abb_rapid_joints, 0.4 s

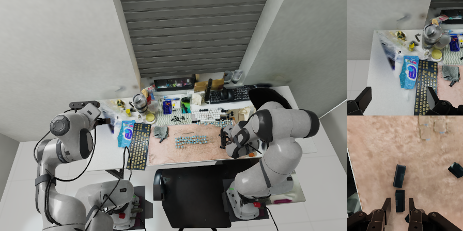R joints 0 14 -5 -169 -19 184 -68, 300 -361 30, 0 0 -100, 99 -15 0, 32. L joints 4 -64 5 -161 2 125 7, 349 410 458, 48 1 -88, -1 -100 -1, 88. Camera -110 40 1320, 47 -2 -88, -7 -100 -2
T_ROB_R: MoveAbsJ [0.0,14.4,-5.3,-169.2,-19.5,183.8,-67.9], vmax, fine, tool0;
T_ROB_R: g_MoveTo 31.7;
T_ROB_L: MoveAbsJ [4.4,-64.1,5.0,-160.6,2.0,125.2,6.5], vmax, fine, tool0;
T_ROB_L: g_MoveTo 87.9;

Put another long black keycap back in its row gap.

T_ROB_R: MoveAbsJ [2.4,18.0,-7.3,-168.3,-19.4,186.4,-67.8], vmax, fine, tool0;
T_ROB_R: g_MoveTo 31.9;
